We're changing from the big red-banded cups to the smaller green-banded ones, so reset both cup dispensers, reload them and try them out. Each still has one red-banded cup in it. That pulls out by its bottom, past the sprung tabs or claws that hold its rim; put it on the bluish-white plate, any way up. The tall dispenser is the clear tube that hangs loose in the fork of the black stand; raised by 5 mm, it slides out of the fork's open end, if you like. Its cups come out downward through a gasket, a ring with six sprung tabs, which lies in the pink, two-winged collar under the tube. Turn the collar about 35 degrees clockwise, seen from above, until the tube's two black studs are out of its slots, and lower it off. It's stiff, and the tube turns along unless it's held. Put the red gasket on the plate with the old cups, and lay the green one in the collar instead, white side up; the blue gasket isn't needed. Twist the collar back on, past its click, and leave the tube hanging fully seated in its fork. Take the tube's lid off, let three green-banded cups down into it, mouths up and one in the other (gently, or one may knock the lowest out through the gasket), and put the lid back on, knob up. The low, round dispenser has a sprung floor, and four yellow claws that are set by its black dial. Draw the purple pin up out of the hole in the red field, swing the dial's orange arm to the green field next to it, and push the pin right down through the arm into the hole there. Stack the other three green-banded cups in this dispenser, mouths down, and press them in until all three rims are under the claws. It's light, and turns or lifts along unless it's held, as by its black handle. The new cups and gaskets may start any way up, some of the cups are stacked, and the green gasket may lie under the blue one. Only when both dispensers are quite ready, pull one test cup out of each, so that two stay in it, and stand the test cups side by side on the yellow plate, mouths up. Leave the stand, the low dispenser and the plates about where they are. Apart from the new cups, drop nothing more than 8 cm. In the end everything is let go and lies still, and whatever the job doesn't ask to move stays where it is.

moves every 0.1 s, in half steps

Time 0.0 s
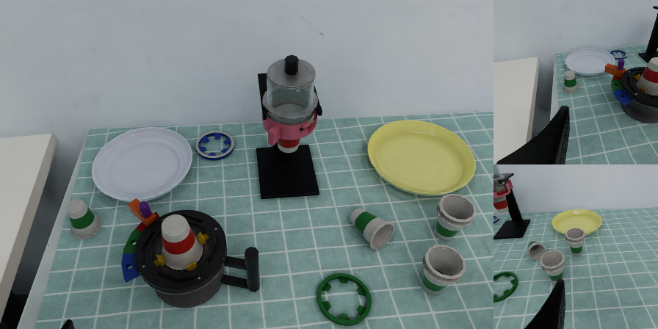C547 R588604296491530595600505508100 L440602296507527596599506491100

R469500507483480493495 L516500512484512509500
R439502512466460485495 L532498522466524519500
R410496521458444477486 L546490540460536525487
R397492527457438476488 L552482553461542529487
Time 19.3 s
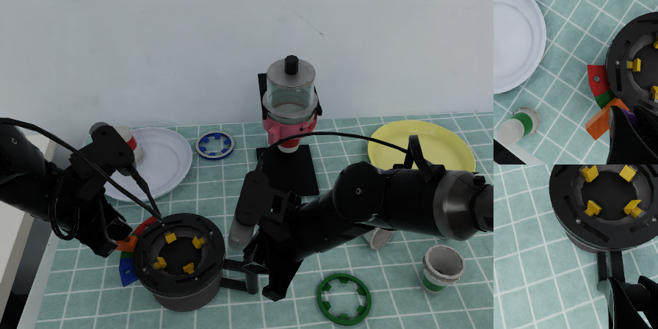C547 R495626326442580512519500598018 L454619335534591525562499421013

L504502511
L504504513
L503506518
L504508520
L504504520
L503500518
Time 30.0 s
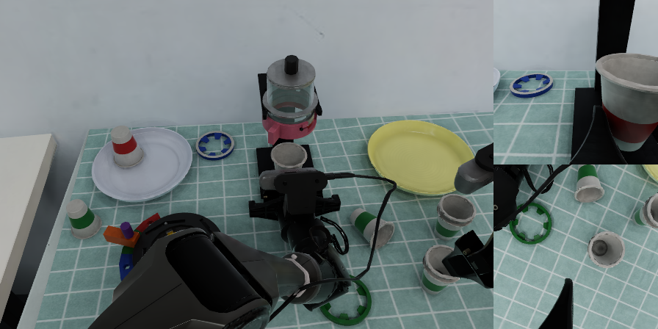C547 R564610321482594530586500551087 L512635374492511599600501508043

L450486455500462439490
L420490485501446422490
L397494506503436420490
R447526506505482496500 L381494528505432427490
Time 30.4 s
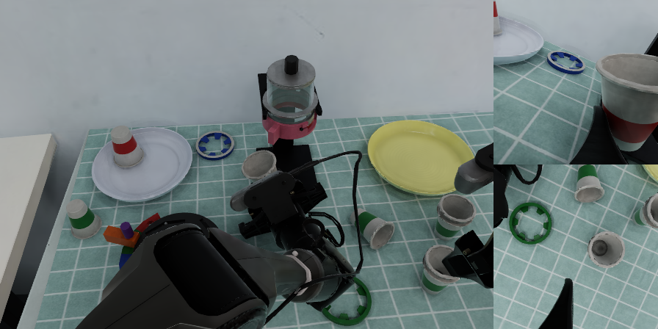C547 R564610322482594531586500551087 L501635371470518594586463535043

R393550512510466493500 L374490545509432434490
R357578512511462495500 L370480554511444455490
R351592512510468497500 L367476557512454471490
R364608506504488507500 L373464562498478499490
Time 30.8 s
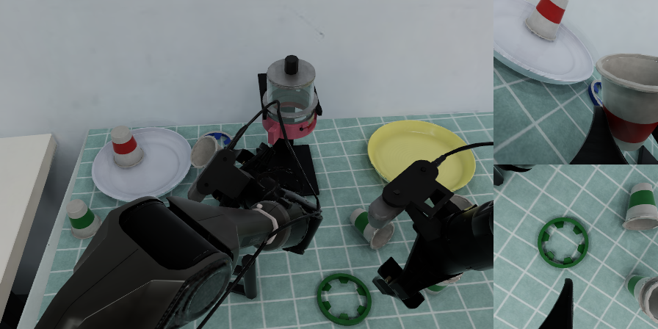C547 R543624323479593531575494566087 L479633381447522582561442555043

R371618502498502515500 L378452567485498519490
R416578500498506513500 L389464574467522542490
R458538500499504509500 L397478580454540556490
R484506503 L404504575450550570490
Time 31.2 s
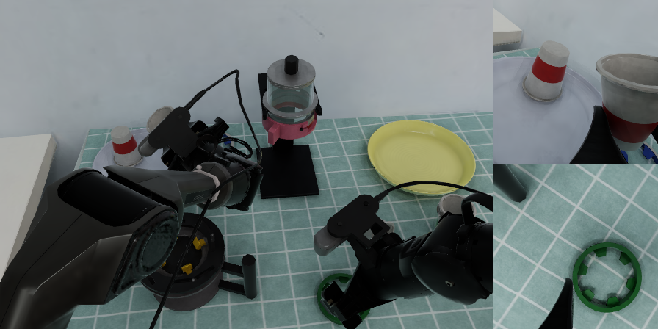C547 R530636323475592531576499565087 L461628392448524582572460557043

R492500502 L408524570449554574490
R494502500 L444520542466540552490
R494502500 L479516519479524527490
R496500501 L501514502490512509490
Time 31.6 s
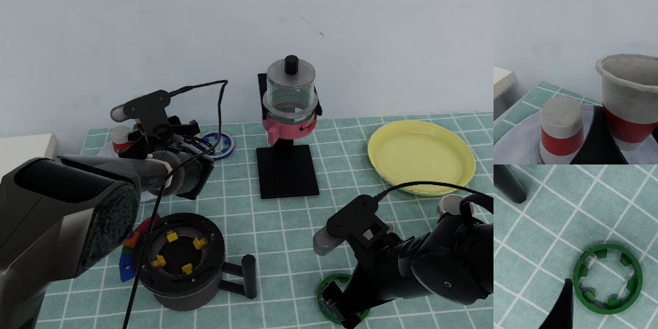C547 R530636323475592531576499565087 L448629401458526587589495544043

L513514496492508502490
R496498501 L511512495494506502490
R496498501 L509512495494504502490
L508508498
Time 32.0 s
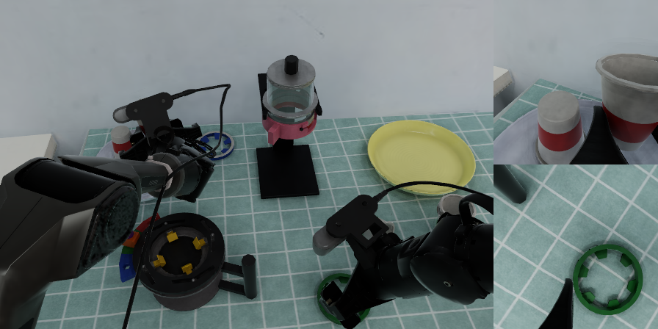C547 R530636323475592531576499565087 L449630401460527587591497542043

L506502498
hold
hold
hold
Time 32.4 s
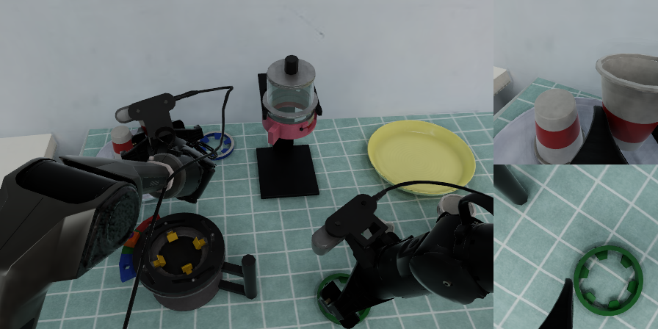C547 R530636323474592531576499565087 L449631401461528588591498541043

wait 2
R499518496497500497500 L503518497498500501490
R496536495492500494500 L507538496496500501490
R496544495491500492500 L505544496494498502490
R499542498491500492500 L504544499
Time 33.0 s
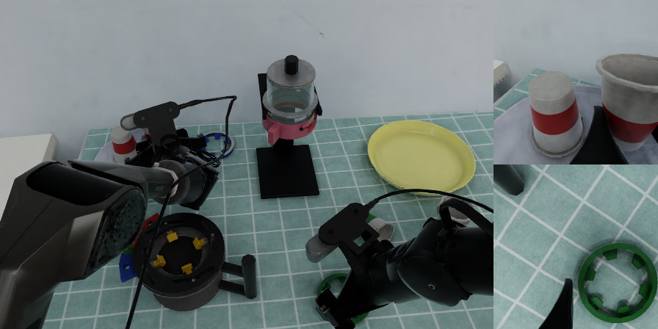C547 R529642322477594527576500565087 L450636400461531587591500541043

R500532500494502494500 L499522502500498500514
R500526500496500495500 L497504505502498499513
R502514499 L497494505504498499508
R502506499 L499496504
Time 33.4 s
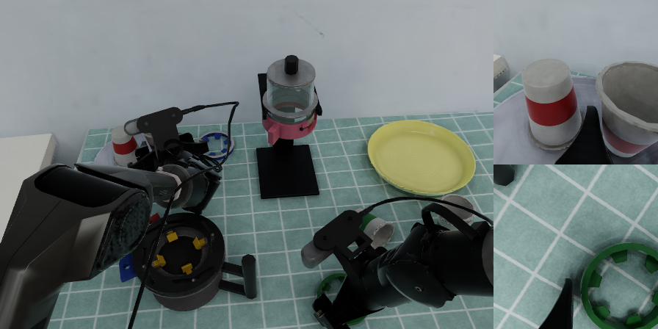C547 R529645322480595525577500564087 L451638399461531587591501541054

R502502501 L499496504
L499496504
L499498502
R502502501499498498482
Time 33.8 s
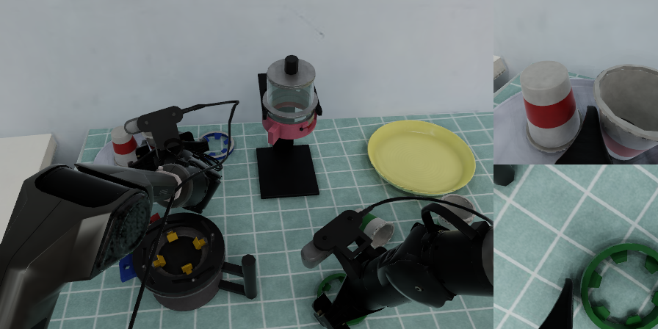C547 R529645322480595525577500564083 L451638400461531587591500541054

R502502501499498498482
R502502499499500498491
R504502499499500498494
R504502499499500498494
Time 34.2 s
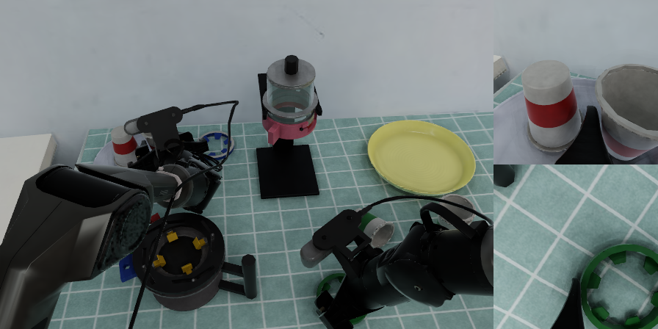C547 R529645322480595525576499565076 L451638400461531587591500541054

R504502499499500498494
R502502499499500498504
hold
hold
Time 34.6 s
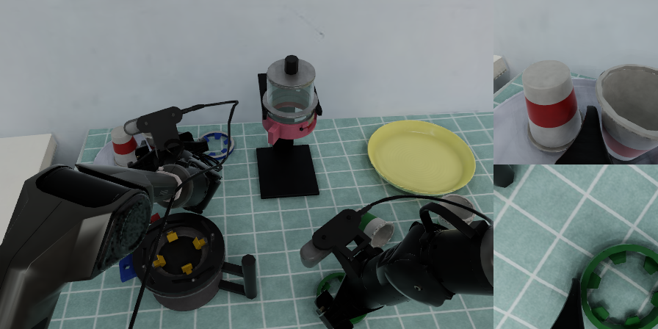C547 R529645323480595525576499565076 L451638400461531587591500541054

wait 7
R501488498498502501500 L505492490
R503476495497504503500 L511484480
R496454489490522514500 L519468459502504493500
R490430482485540526500 L528452441506510486500
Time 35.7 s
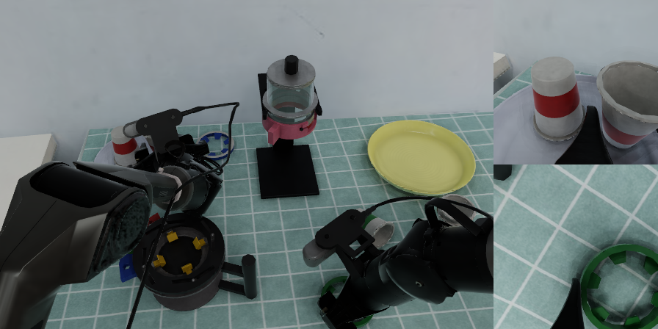C547 R530643320481596522580502561076 L452636396462531587591499541054

R480406477479558540500 L538434428511520476510
R475394472475568547500 L549426420512528469510
R472386465470572553500 L560424408511536461514
R473380460465574557500 L568424400509542455510
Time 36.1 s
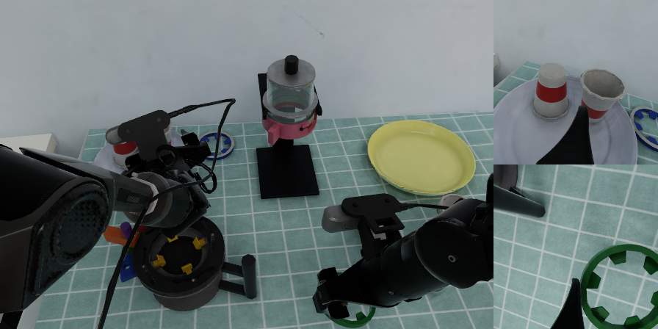C547 R527630316469593518592524532076 L458625385476529593594483529069

R473376454462572560500 L574426387508546450514
R474374449458572561500 L578426378504548444510
R477374444452568563500 L577428370500548439513
R478374442448566564500 L577430363497546434509
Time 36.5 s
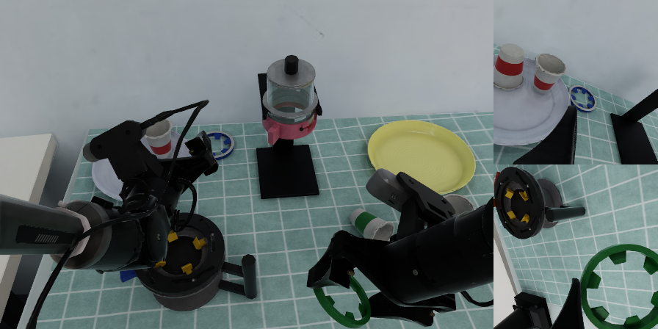C547 R523608307445582514580557480076 L472609363514526596586450501089

R480374441445560565500 L576434358492544433507
R482374443440558564500 L574436354488544433500
R483374445438552563500 L573440350484542436500
R485376444436548564500 L573442350485542438500
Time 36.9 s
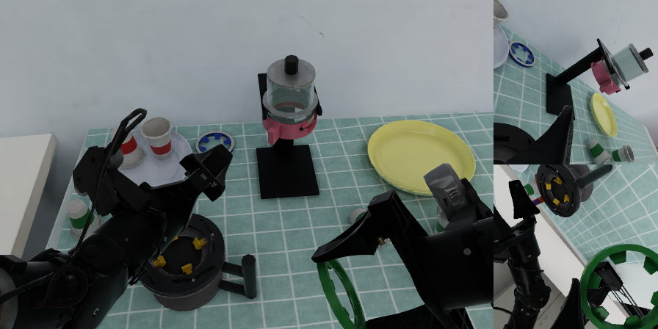C547 R520589298424564511546565439076 L485597340545518587558420486094

R487380445433542562500 L571444349484542442500
R490384449433538560500 L568442352487542443500
R494420466454524541500 L564442353490544447500
R499456484476514524500 L560442356490544449500
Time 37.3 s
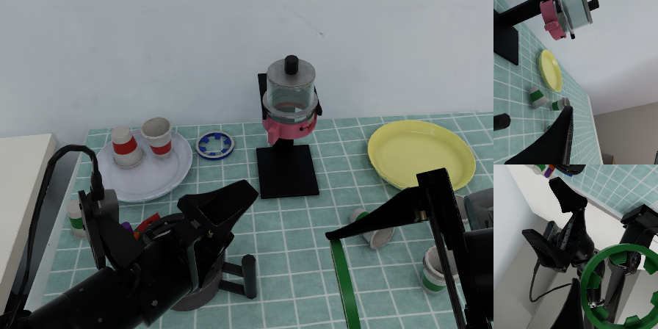C547 R518575291411546509516550415076 L498586316569505572526405482094

R503480495493506511500 L553444360492544452500
R504488499498504507500 L548444364492542454500
R504488501500504506500 L540448371492542459500
R504488501500504506500 L532450379492540461500
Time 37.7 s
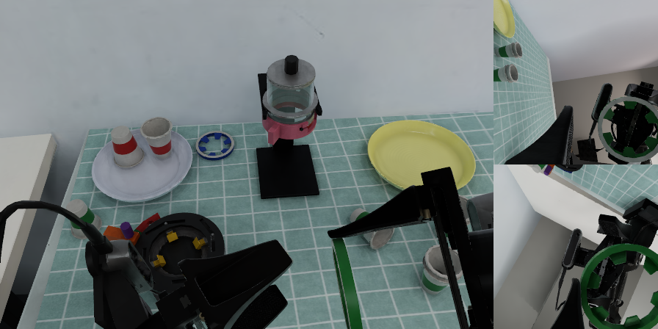C547 R518574291411544510514548413076 L508577292585488551496401484094

R502490499 L513468427494524473500
R500492500 L500484466495508485500
R501496502 L492496494
L490502501
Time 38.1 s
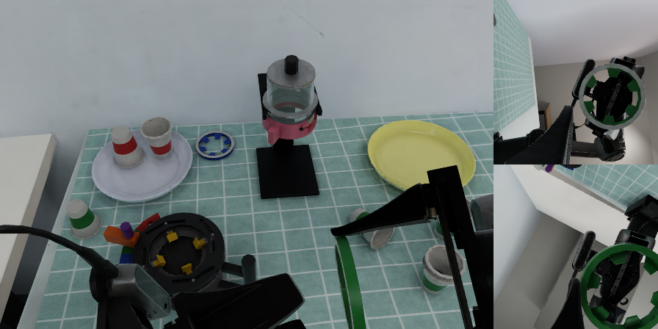C547 R518573291410542510513548413076 L510573285588481545486402487094

L490504503
L490504503
L492502502
L496500501
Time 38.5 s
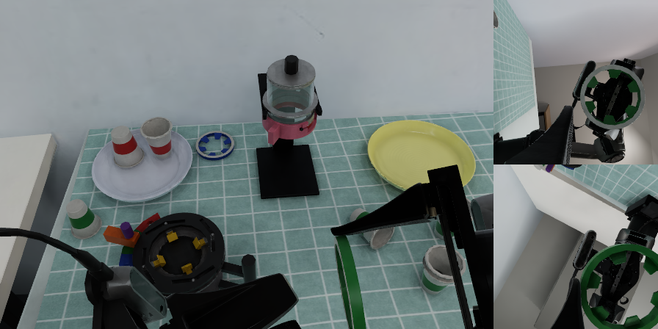C547 R518573291410542510513548413076 L509574286587481546486402487094

hold
hold
hold
hold
L518498505
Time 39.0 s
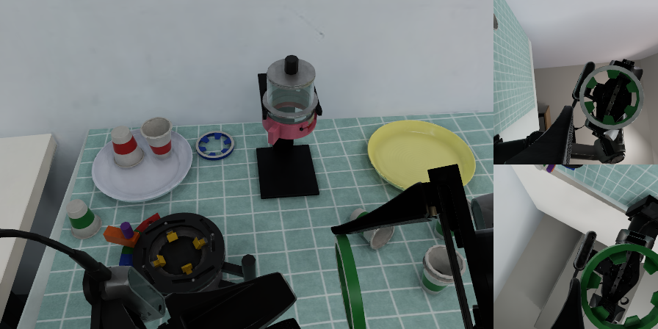C547 R518573291410542511513548413076 L509573286587481546485402487094

L536496510500502500500
L547492517
L549488525
L541488523500502500500
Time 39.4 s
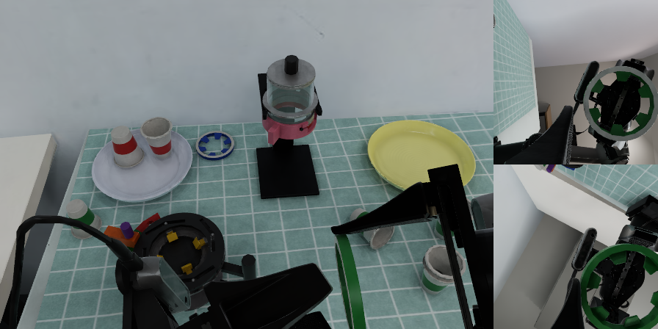C547 R518573291410542511513548413076 L515573288587482545486402487094

L533488519
L522492512499502498495
L516498505498502501495
L511498503
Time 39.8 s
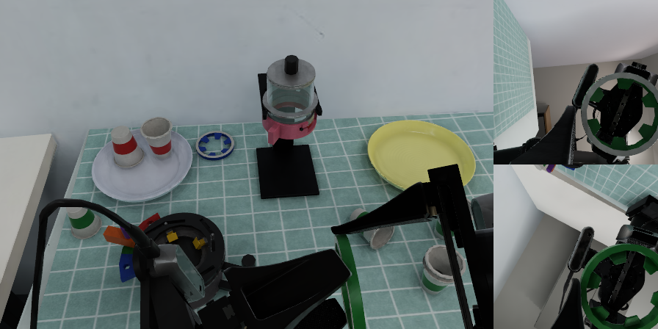C547 R518573291410542511513548413076 L518572289587481545486402487089

L509498503
L509500501
L507502502
L507502502498502501480
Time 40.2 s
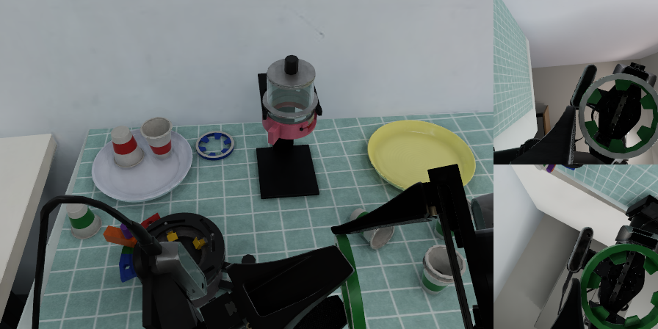C547 R518573291410542511513548413076 L518572290587481545485402487084

L504504501498502501480
L502502501500500500491
L502498499500500500494
L502498499500500500494
L502500499500500500494
L502500499500500500504
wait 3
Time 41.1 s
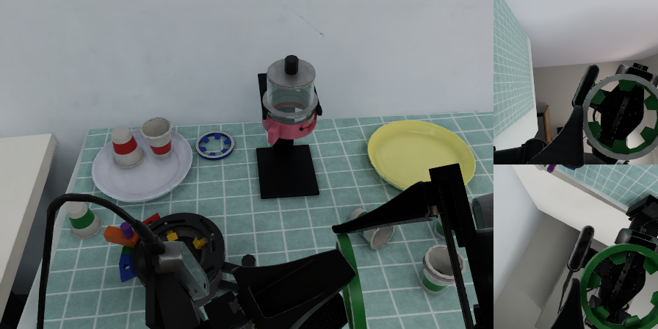C547 R518572291410542511512548413076 L519572290587482545486402488076

L502500499500500500514
L502500499500500500508
hold
L495502504
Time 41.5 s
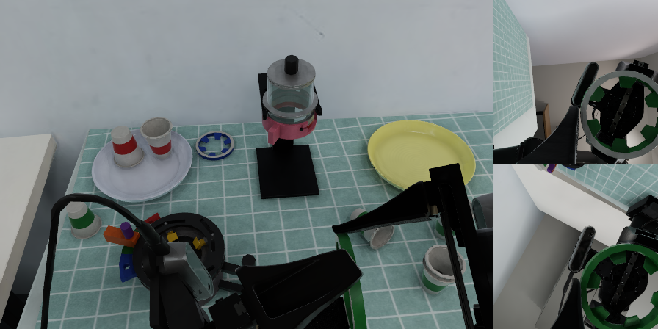C547 R518572291410542511512548413076 L519572289588481544485402488084

L495502504
L495502504
L496502501
L497502503
L499500504
L501500504
L504500505
L503498503
L503498503
L503498503502500499486
L503496503502500499486
